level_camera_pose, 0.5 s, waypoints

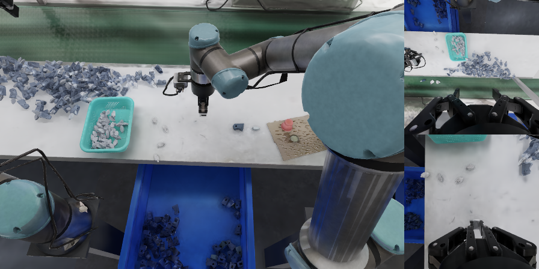R -1 703 515, 0 100 0, 2 0 100, 18. L -451 325 504, 0 88 47, -100 -1 2, 88. Camera 750, -1 86 51, 100 1 0
R500676379500600500502500600018 L387581376500588547400499502088

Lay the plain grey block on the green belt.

R513676413500600500464500593000
